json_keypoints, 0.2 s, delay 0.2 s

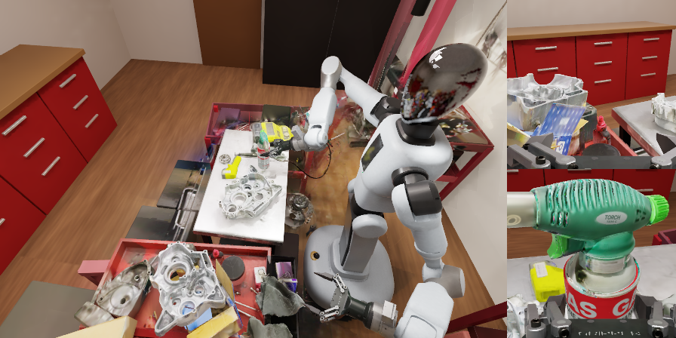R 519 -215 163, 84 -15 -52, -17 -99 2, 66. L 299 462 257, 89 -36 -27, -37 -93 -1, 102. Camera 435 730 1100, 9 -65 -75, -99 -14 0
{"right": {"points": [418.3, -196.3, 226.3, 526.2, -172.4, 162.7, 511.6, -257.3, 164.3]}, "left": {"points": [191.7, 505.3, 288.8, 276.5, 405.9, 256.3, 321.8, 519.0, 256.9]}}

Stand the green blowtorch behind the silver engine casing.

{"right": {"points": [427.8, -192.0, 262.6, 533.6, -183.7, 202.3, 527.5, -228.3, 202.4]}}
